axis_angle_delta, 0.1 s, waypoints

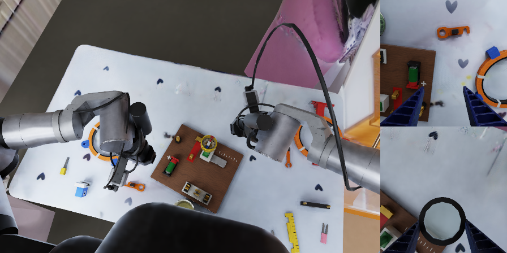R 485 -117 148, 46 20 -87, 39 -92 0, 60. L 286 186 155, -11 0 -99, 11 99 -1, 55. Camera 140 -12 915, 36 8 -93, 23 -97 0

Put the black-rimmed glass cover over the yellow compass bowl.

right position: -1.2 1.2 1.9; rotation: 0.81 -0.48 0.34 0.3; gripper: 1.8
left position: -1.8 3.1 -0.8; rotation: 0.22 0.97 -0.08 0.3; gripper: 5.6
